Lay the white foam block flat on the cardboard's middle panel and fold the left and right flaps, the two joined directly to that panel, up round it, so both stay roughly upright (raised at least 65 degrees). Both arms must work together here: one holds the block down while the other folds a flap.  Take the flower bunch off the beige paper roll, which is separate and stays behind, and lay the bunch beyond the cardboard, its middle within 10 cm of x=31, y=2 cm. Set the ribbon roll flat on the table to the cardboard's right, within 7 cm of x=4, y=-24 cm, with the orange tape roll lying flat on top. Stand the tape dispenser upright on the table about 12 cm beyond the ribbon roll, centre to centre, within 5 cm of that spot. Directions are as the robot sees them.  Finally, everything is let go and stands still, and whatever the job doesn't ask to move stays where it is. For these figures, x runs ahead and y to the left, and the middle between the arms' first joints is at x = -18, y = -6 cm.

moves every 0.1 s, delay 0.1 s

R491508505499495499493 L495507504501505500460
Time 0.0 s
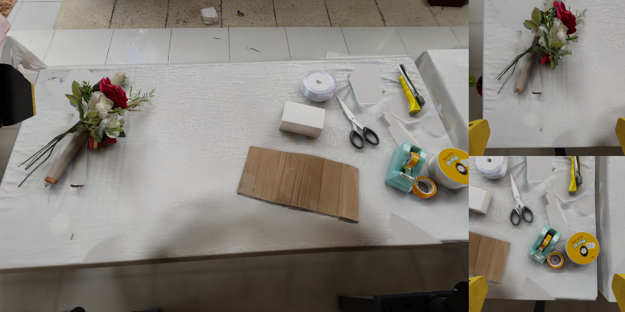C563 R603567307496589545600501507094 L426566296497587549600499507094

R482515511498490497493 L490515509503511499460
R474523516496485495500 L486522514504517498467
R470525520496482494500 L485523518506521498487
R477521518498485495500 L491516518508521499493
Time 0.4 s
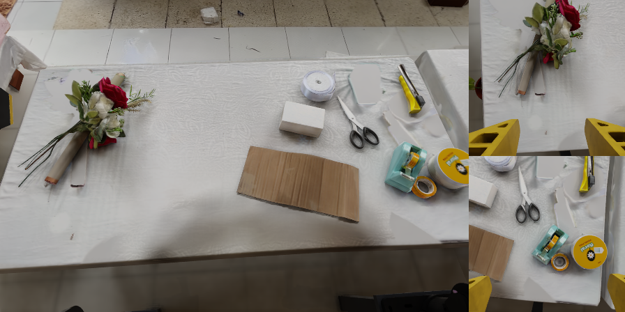C563 R597572309494591542599499517088 L421572297501588548600498501045

R478520519498484495500 L493517520509523498500
R476520519499483494500 L492517520509525498500
R476519518498484495500 L492516518508522498500
R474523518497483494500 L492518519508523498500
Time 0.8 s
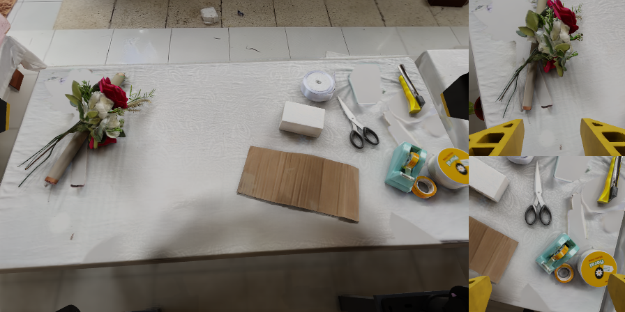C563 R589579315491592537594495533088 L416579302511585551599497484042

R474523519497482494500 L493519518509524497500
R476521516498483495500 L493516516509522497500
R475523517497482495500 L492519516508523497500
R474523517497482494500 L493520516509524497500
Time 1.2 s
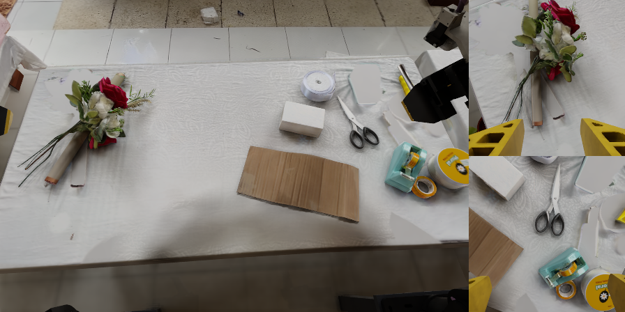C563 R580586320490594532587493548088 L411586307522583552594496466042

R475520516498483495500 L494516514508521497500
R473520517498482495500 L492515515509522497500
R472518519499481495500 L491512516510523497500
R474514518499483495500 L492509515510521497500
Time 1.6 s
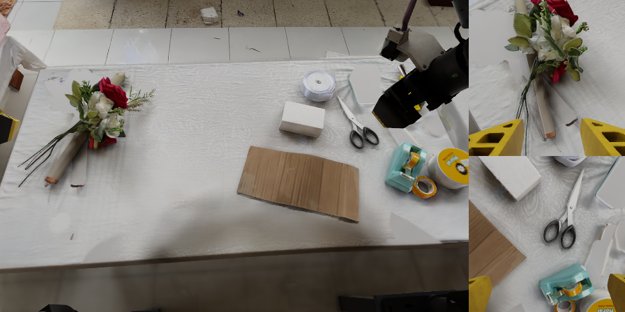C563 R572595324490596525577492563088 L407594311533580549586496449042

R473516519499482495500 L492513514509521496500
R472517519499481495500 L493514512509522495500
R475515517499483495500 L495511511508520494500
R473518517498481495500 L499519511507518494500
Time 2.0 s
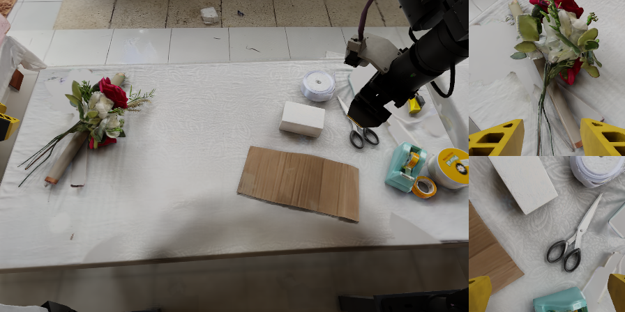C563 R564602330491597521565490575088 L401601316543577547575499433042

R472520517497481495500 L504525510507517493500
R475517516497482495500 L506523510506515494500
R474518514497482495500 L509524510505510494500
R477517510496483495500 L512520510505506495500
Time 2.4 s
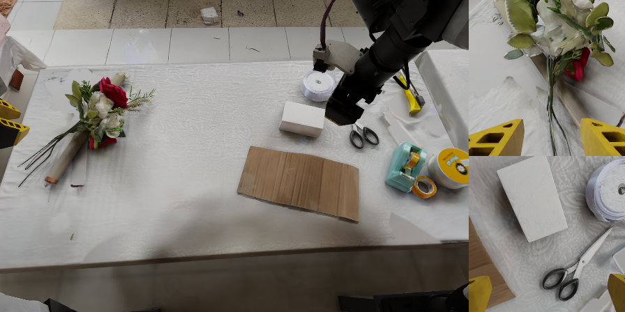C563 R555609336491598517551489585088 L399611319551575542564500423042

R479515508496484495500 L514517509504503495500
R484513505496487495500 L516517508503503495500
R488512502495489495500 L514511506502502495500
R490509500496490496500 L510506504501501494500
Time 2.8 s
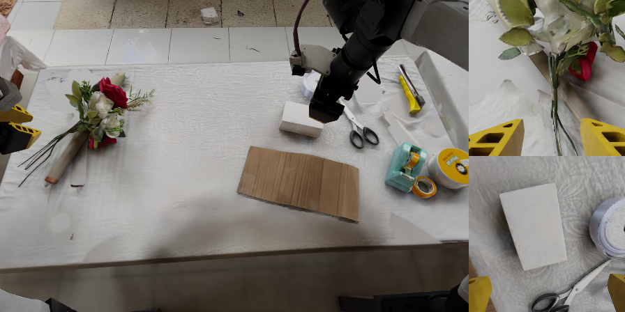C563 R548614341492598516539488591088 L400617321551574543561503421042

R491508499496491496500 L509502501501500493500
R493508497496492497500 L509501500500500493500
R493508498496493497500 L510501499499500493500
R494508498495493497500 L510501499499500492500
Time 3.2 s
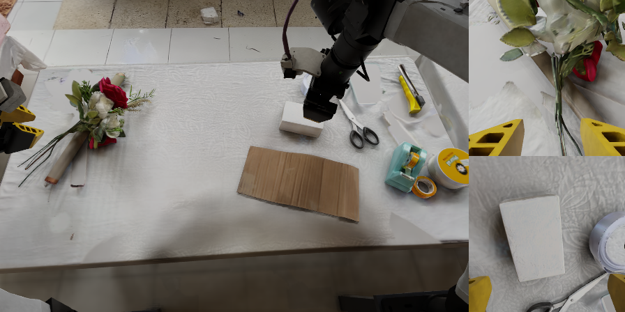C563 R545616343493599514532488594088 L400618322551574544561505421042

R493508498495493497500 L509501498499500493500
R494507496495494497500 L508501498498501494500
R496506494496495497500 L506500498498501496500
R498504493496496498500 L503499499
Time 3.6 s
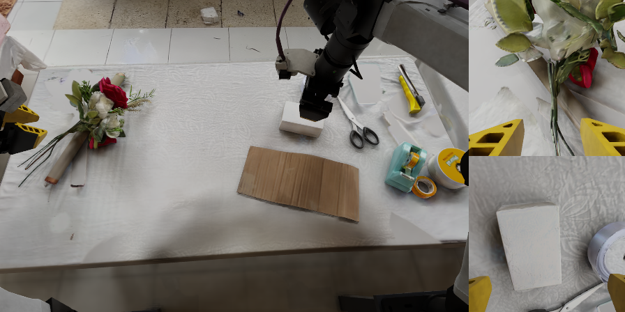C563 R544618344494599513528489595088 L402618322555571543561501421042

R499503493496497498500 L501498500
R500502493496498498500 L499497501
R499503494496498498500 L498497502
R499503494497498498500 L498497502
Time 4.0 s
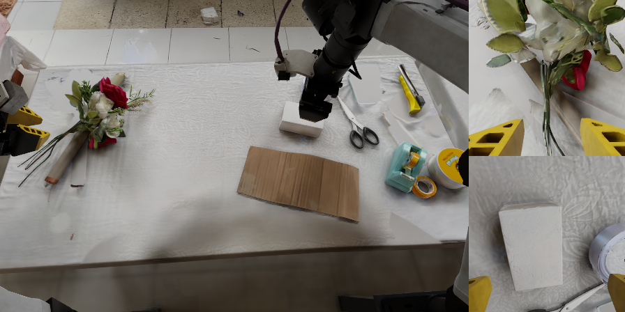C563 R543618344494599513527489596088 L403619321557571542561498421042

R499503494497498499500 L498498502
R500502495
R501502497
hold
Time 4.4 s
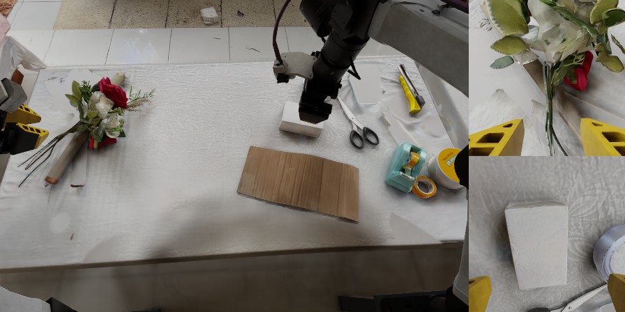C563 R543618343495599510525491596088 L403618322557571543561499421042

hold
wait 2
R500513500497500498500 L504510504
R500524499494499497500 L508518506
R500524499493499497500 L508519506
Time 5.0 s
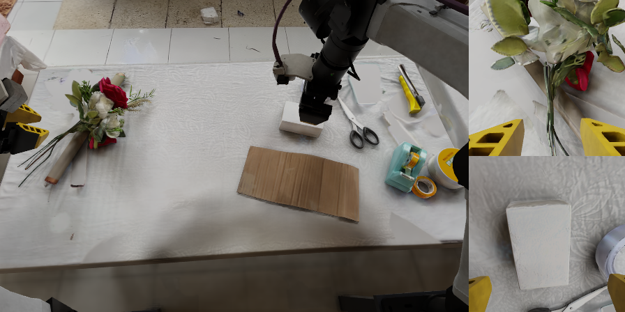C563 R543620343496600509525493597088 L403618323556571543560501420042

R501524498494499497500 L508523504
R500517499496499498500 L504522504
R500513500 L503523502
R499511500498499499500 L503521501
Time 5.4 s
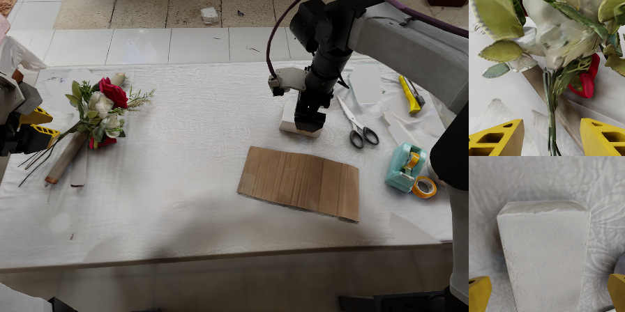C563 R544629342500600502524499597088 L406623324556571543559502419042

R499511500 L503518501
R499512500 L502517500
R499511501 L502516500
R499511500 L502517499
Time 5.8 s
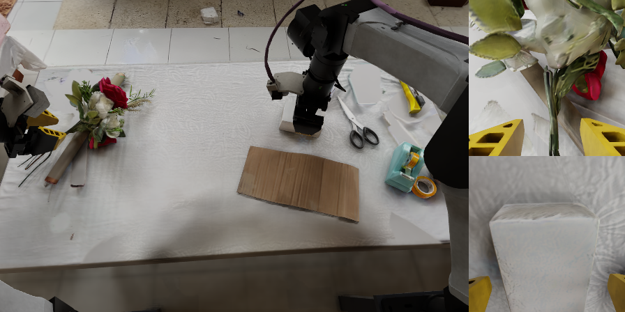C563 R543631342500600500523500597088 L406626325556571543559502419042

R500513499 L503517499
R500513499 L503516498
R500510499 L503514498
R500507499 L502511497
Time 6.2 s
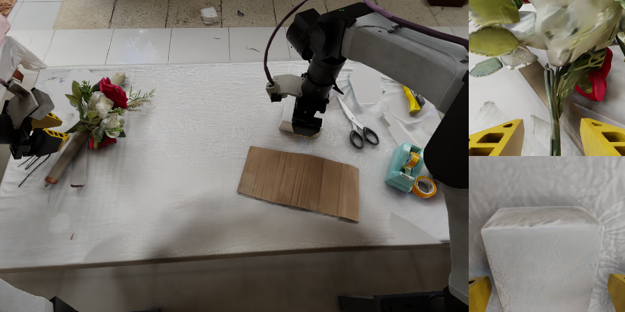C563 R543634342500600501523499597088 L407629326556571543559503419042

R500506499 L502509497
R500505498 L502509496
R501505498 L502509496
R501504498 L502509496
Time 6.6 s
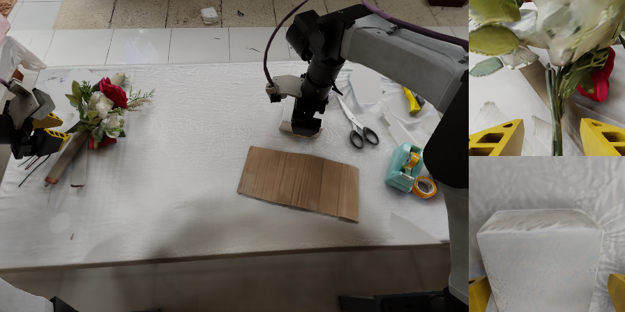C563 R543635342500600501523499597088 L407629326556571544559503420042

R500502499 L501508496
L500505498
L500502499
hold
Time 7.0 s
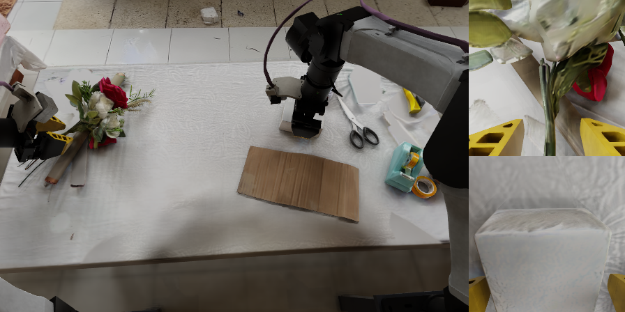C563 R543635342500600500523500597088 L408631325556571543560500420042

hold
R500501499500500500492 L500500499500501501492
R500501500500500500492 L499500500500501501492
R500500500500500500484 L499500500500501501484
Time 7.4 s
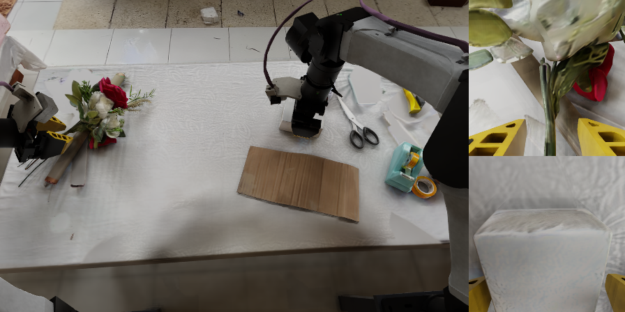C563 R543636342500600500523500597082 L408631325556571543561500420036

R500499500500500500484 L499500500500501501484
R499499500500500500484 L499500500500501501484
R499499500500500500484 L499500500500501501486
R500499500500500500484 L500500500500501501488
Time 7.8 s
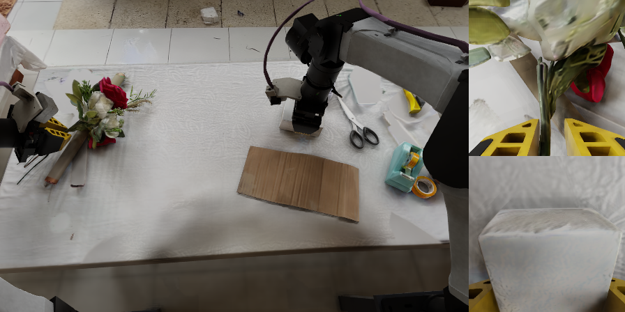C563 R543636342500600500523500597062 L408631325556571543560500420017

R500499500500501500484 L499500500500500501489
R500499500500501500484 L499500500500500500490
R500499501500501500492 L499500500500500500491
R500499501500501500492 L500500500500500500495
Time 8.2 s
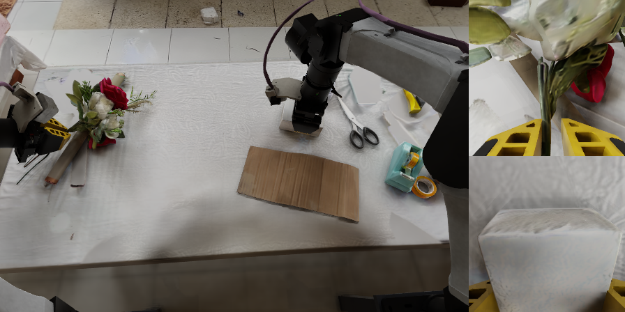C563 R543636342500600500523500597059 L407631325556571543560500420013

R500499501500500500492 L500500500500500500495
L500499500500500500495
hold
R500483500503500501490 L500489500
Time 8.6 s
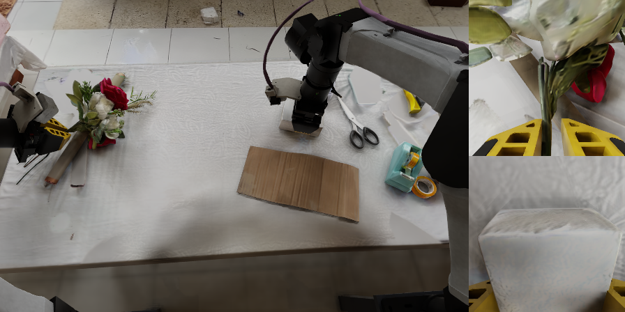C563 R543636342500600500523500597059 L407631325556571542560500420013

R500468500505500503490 L500479500
R500457497507504504490 L501465500
R499447494509508505490 L503454501
R498449489508515505490 L510451503
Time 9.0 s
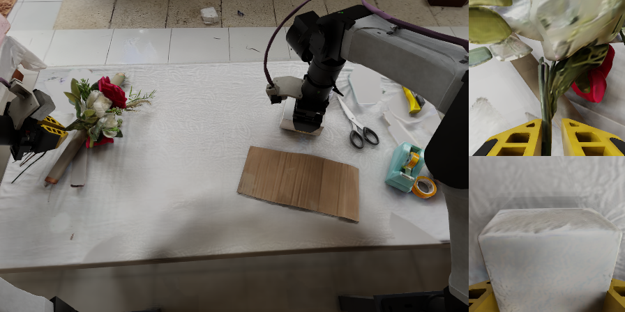C563 R543632342500600501524499597059 L407628325556572540560498420013

R498460482506520505490 L517450505503500500490
R499477478502524504490 L529458509504501500490
R499488476500526503490 L536467513504500500490
R497491481501528503490 L541477515504499499490
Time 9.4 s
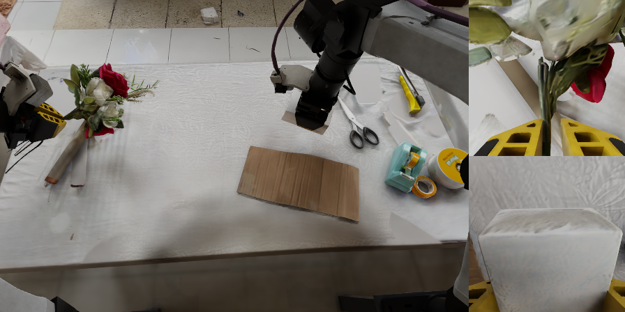C563 R543623336498600505540497592058 L412620327557573539558498418012

R496490483503528504490 L542484516503498499490
R497487490504522504490 L529487514504498499490
R497485490505522504490 L527487517505497500490
R497486490505523505490 L529486518506497500490
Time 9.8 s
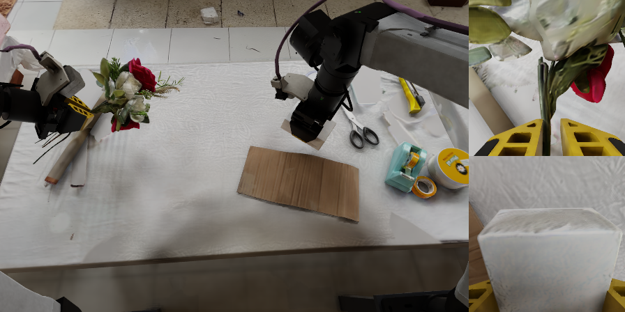C563 R543625330499600502560499580058 L426619330559573535555496417012

R498488490504519504490 L525485516506497500490
R497488489504520504490 L531483518507498500490
R496488489504522505490 L533482520507498500490
R497489489503519504490 L526482517507497500490
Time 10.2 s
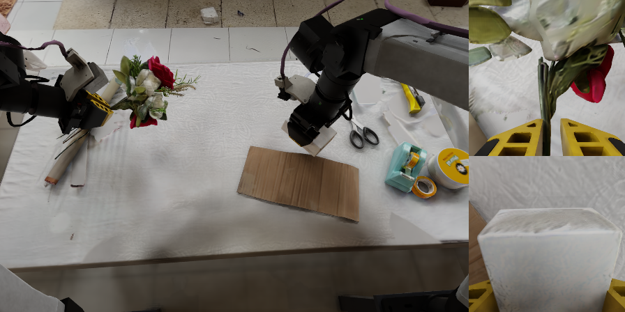C563 R543625326499600502574499568058 L435621334559573534555495417012

R496488489503520504490 L530482518507498500490
R496489488504522505490 L531483519507498499490
R497490489503519504490 L525482517507497500490
R497489488503520504490 L530483519507498499490
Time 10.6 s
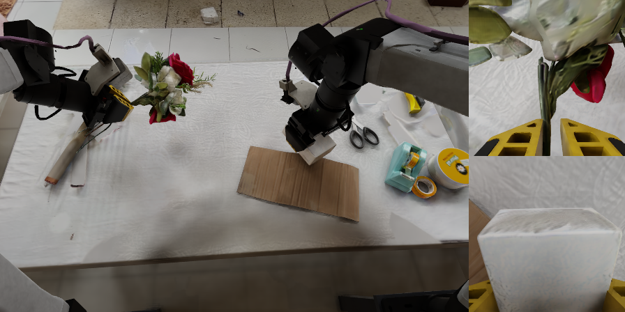C563 R542625321499600501585500553058 L445621338559574534554495416012

R496489489504522505490 L532484520507498499490
R497490489504519504490 L526484518507498499490
R497490488503520504490 L531486520507498498490
R496490489503522504490 L533487523507498498490
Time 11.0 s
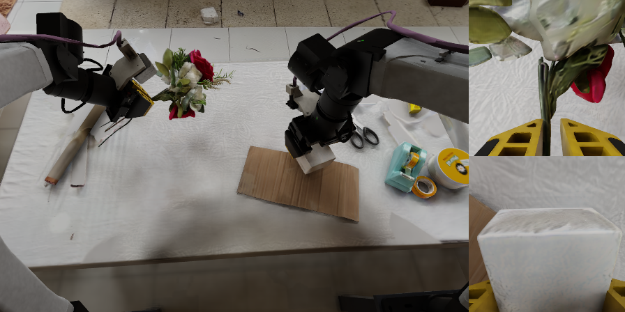C563 R542626316499600500593501537058 L456621340558574533553496416012

R497491490503519504490 L527487522507498498490
R498491488503520504490 L531489524506498498490
R497491487503522504490 L532490527506498498490
R498491490504519504490 L526490525506498498490
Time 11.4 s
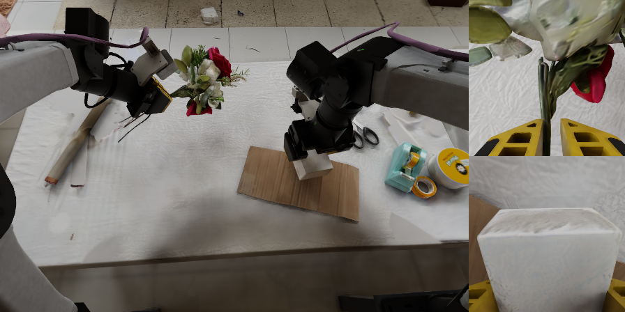C563 R541626312498600499598502520058 L466621343559574533553496415012

R497491489504521504490 L529489524507498498490
R497492487503524504490 L530489524507498498490
R497494485503525504490 L528493525507498498490
R497495485503525504490 L525498524507498497490
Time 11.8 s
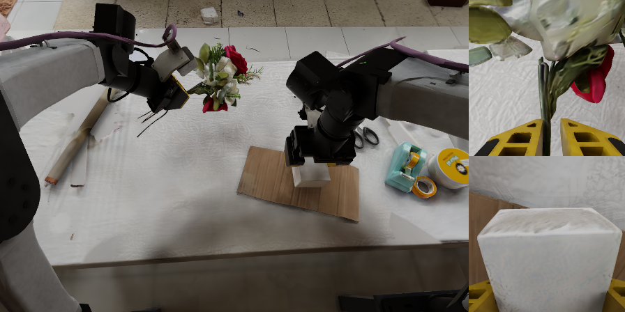C563 R541626306497600498600503500058 L475622347558574532552496415012

R497500490503521504490 L515503519506498497490
R496505494504518504490 L507506517507498497490
R496509500504512504490 L503505516507498497490
R496509502505507503490 L503504514507498497490
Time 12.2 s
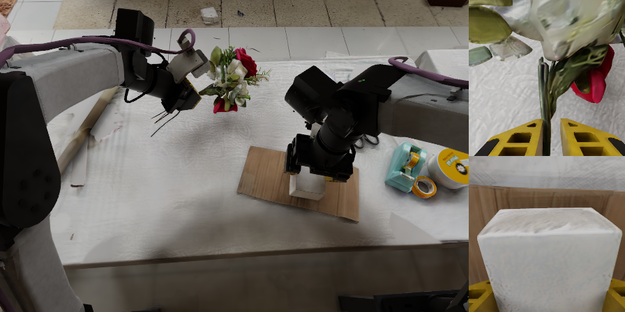C563 R540629301496600497598503482058 L480626350558574532552496415012

R496504505505504503490 L502503511506498498490
R497504505505503503490 L502503509506499498490
R499506504504502502490 L502502508506499498490
R500507502503502501490 L503502508505499497490
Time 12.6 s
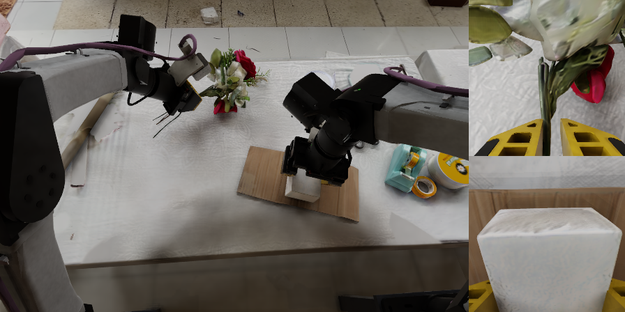C563 R539632302494600499597506478058 L479629351558574534553497415012

R500508502503501501490 L503502508505499497490
R501509502 L503503507505499498490
R501510502 L503504506504499498490
R501508501 L502503505503500498490
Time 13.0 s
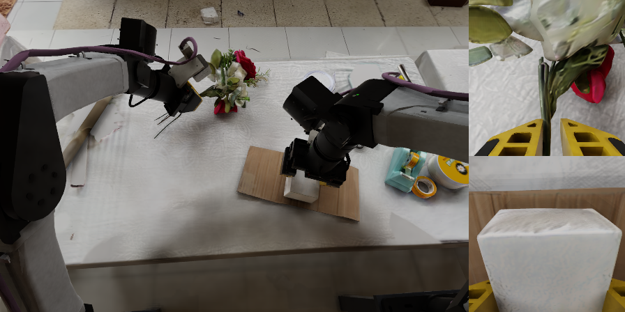C563 R539633302493600501597507478058 L480631352558573535553499415012

R501506501 L502502505503499498490
R501505501 L502502504502499498490
R502504501 L502501504502499498490
R502504500 L502501503
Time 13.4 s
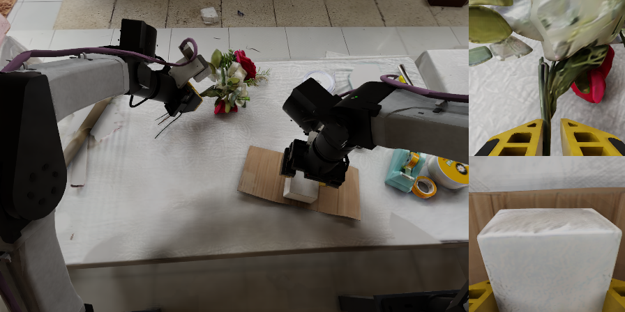C563 R539634302493600501597507478058 L480631352558573536553499415012

R502504500 L502501503
R502503500 L502501502
R502503500 L501501502
R502503500
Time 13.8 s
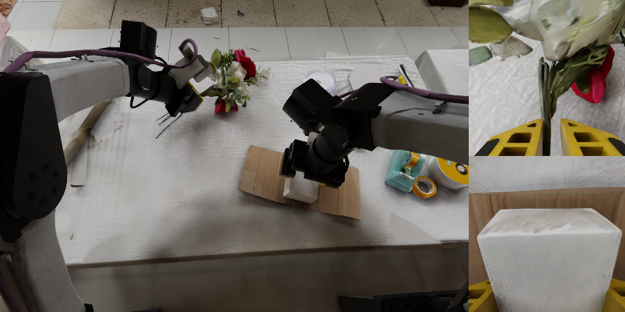C563 R539635302493600501597507478058 L480631353559572537554500416012

R502503500
R502503499
R503503499
R503503499
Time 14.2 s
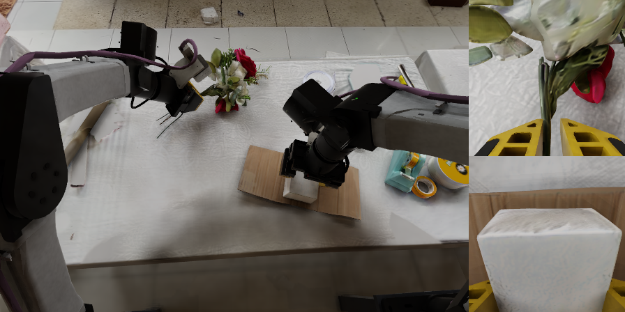C563 R539635302493600501597508478058 L480631353559571538554500416012

R502503500
R502503499
R502503499500501499528 L500499500500501500534
R502503499500500499528 L500499499500501500534
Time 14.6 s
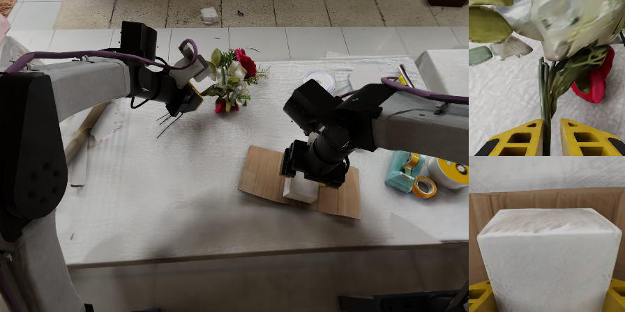C563 R539635302492600502597508478062 L480631353559571538554500416016

R502501500500500499519 L500500499500501500524
R500498502
R500497503
R500497503
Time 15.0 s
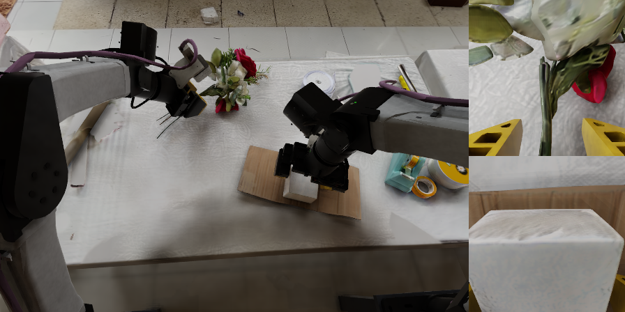C563 R540636302493600501597507477085 L480631353559571538554500416044

R499497502
R499497502
R497484497 L496483497
R496471492 L491467495
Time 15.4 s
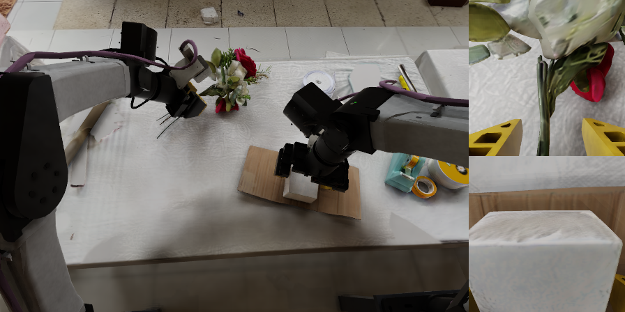C563 R540636302493600502597507477085 L480632352559571537553499415044

R494457487 L487447492
R495448483 L484425493503499500500
R498457486 L487428499506499499500
R503464485 L498437494503500499500
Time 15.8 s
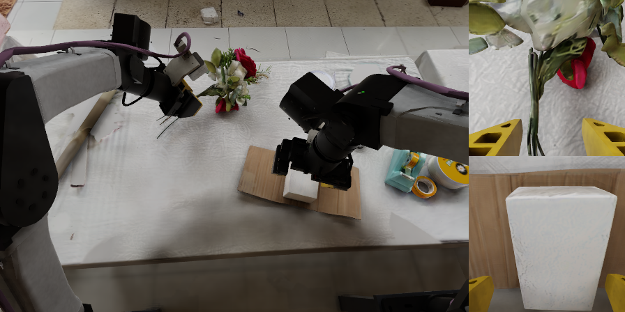C563 R536626299493600502597508479085 L477624349559573533553496415044

R506469484499502501500 L509455486497501499500
R511476484500503504500 L522472478490501499500
R514480487503503508500 L533476475487501499500
R515487488503503510500 L537479475487500499500
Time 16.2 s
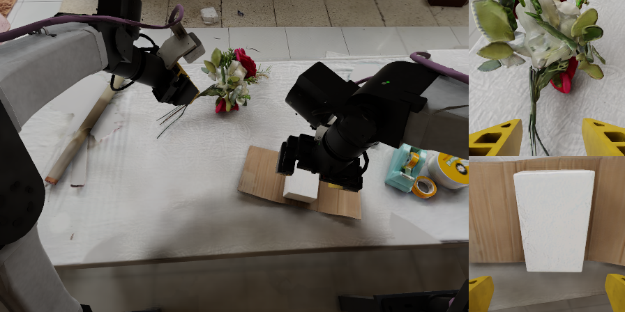C563 R538618296492600503597509478085 L480615347560574530552492415044

R518495489503504512500 L538482475485499499500
R518498492503504514500 L534487475484497500500
R519499493505504517500 L534491476482497501500
R510496496505501514500 L524496482486497501500
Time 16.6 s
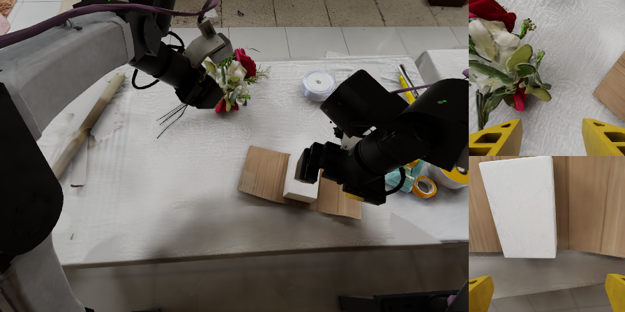C563 R546618291484599505595517473085 L493610339562577518549480415044

R508495497506500515500 L523500481485497503500
R508496497506500516500 L524501477484496504500
R516499494506501518500 L530498475483497505500
R511496496506500515500 L525497479487497505500
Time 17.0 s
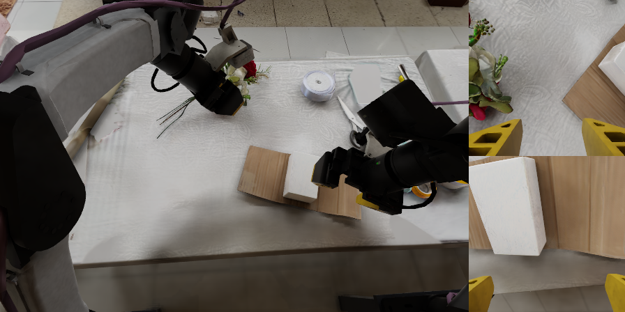C563 R552618289473596510591528469085 L502610332561579506549468419044

R508495496507498515500 L523498477487497506500
R508496496507498516500 L521499475486496507500
R514499493507499518500 L526499473484496508500
R510497495507498515500 L521499479488497507500
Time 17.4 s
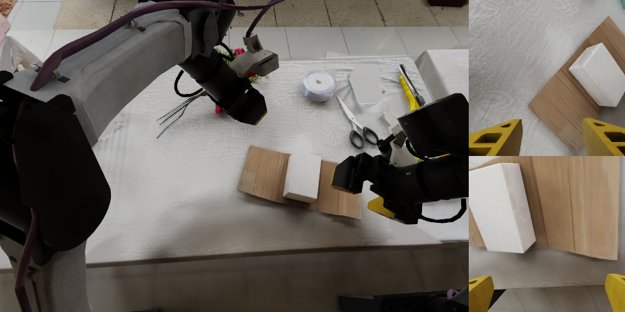C563 R558619287463592515585540467085 L512610325559581494549459423044

R507495495508497515500 L521500475487497508500
R507496495508497516500 L519500473487496510500
R513498493508498517500 L523499470486496511500
R508497494507497514500 L518499475489497510500
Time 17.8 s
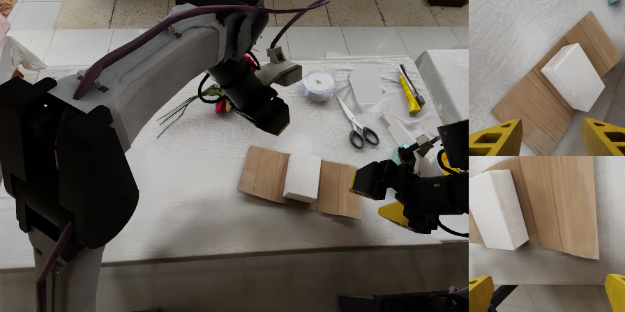C563 R564619285453586521578551465085 L521610317555582484551452429044

R503499494507495513500 L518500472488497511500
R502503494507494512500 L516501471487496512500
R506507493507496513500 L520501468486496514500
R503515496507496511500 L518508468487497514500
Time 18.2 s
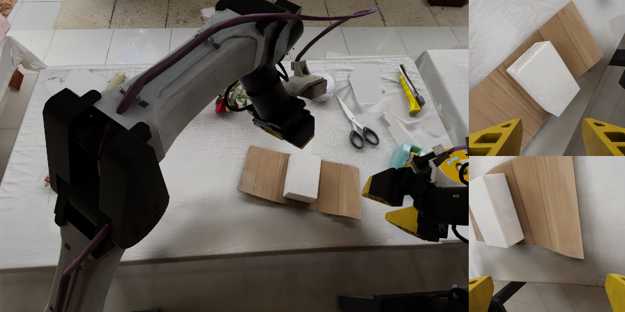C563 R569621283445580524572559464085 L530609309549583474554448434044

R497519499508495508500 L514514471489497513500
R493520501508494506500 L505516478491497511500
R493510504508495505500 L499516490495496509500
R494500507508496505500 L496516497497497506500
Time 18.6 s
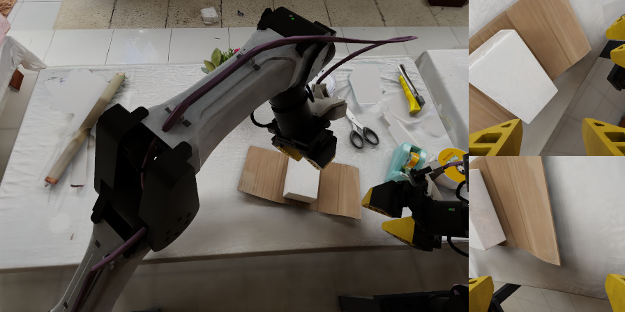C563 R570629281442578523569563464085 L537613300542584465558445440044

R495494507508497504500 L495518499499497505500
R495495504506497504500 L496517500500498504500
R495496503505497504500 L497513502501498503500
R495496502505497504500 L499507504503499502500
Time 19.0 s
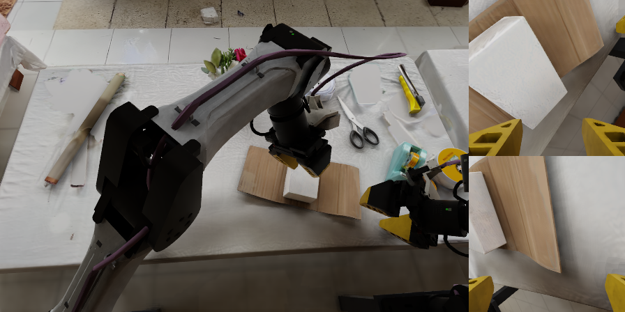C563 R570629282441577525569564467085 L536619299540584462561445443044

R496497501504497503500 L499507503502499502500
R497498500503498502500 L498508502502499502500
L497508501502499503500
L497505501501499503500
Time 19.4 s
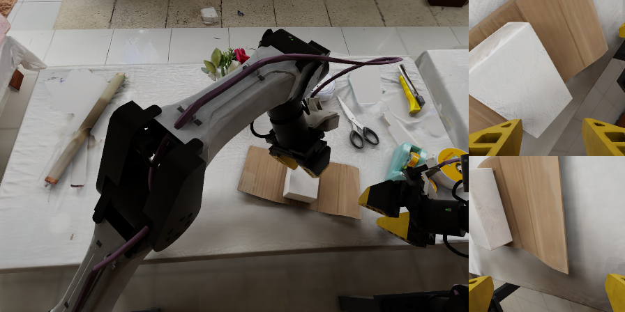C563 R569628283438574526568567471085 L536621300540584463561445442044

L498501502502499502500
L498500502502499502500
L498499502502499502500
L497499501501499503500
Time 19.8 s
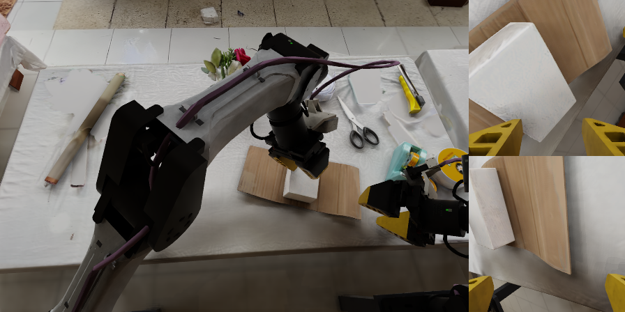C563 R568628283438573527568568472085 L537622300541584463560445442044

L497499500501499503500
L497500500501499503500
L497499500
L498498499
